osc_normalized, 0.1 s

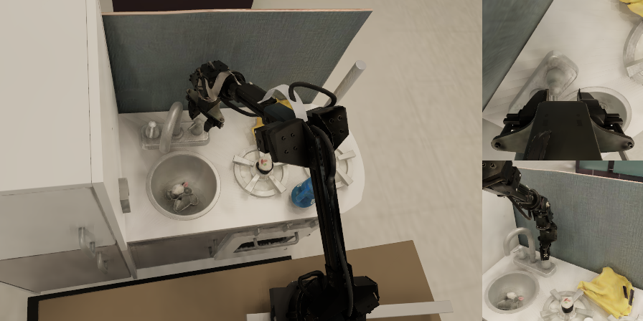R 395 162 81, -2 0 -100, -71 -70 1, 36. Camera -6 249 765, 40 -21 -89, -6 -98 21

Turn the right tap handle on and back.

[0.004, 0.005, -0.022, -0.002, 0.005, -0.001, -0.28]
